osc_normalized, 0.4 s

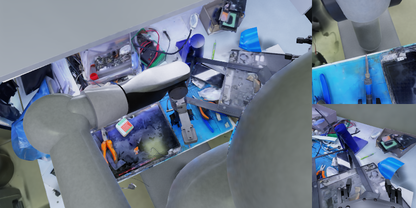R 254 -425 261, 74 34 -58, 41 -91 -3, 69. L 226 -42 19, -35 -5 -93, 18 98 -12, 29. Camera 129 123 819, 26 -12 -96, -43 -90 0

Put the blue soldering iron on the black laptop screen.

[0.000, 0.000, 0.000, 0.000, 0.000, 0.000, -1.00, 0.003, -0.001, -0.005, 0.000, 0.000, 0.000, 1.00]
